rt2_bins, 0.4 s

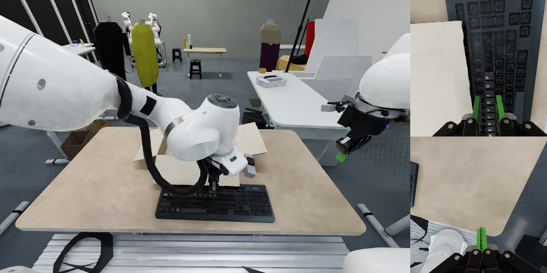R 314 -474 214, 0 0 -100, 34 -94 0, 0. L 287 -57 85, 6 0 -100, -100 2 -6, 23. Camera -53 -23 574, 79 -1 -61, 0 -100 2

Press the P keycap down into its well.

0 128 128 128 128 128 128 254 115 181 172 129 127 127 79
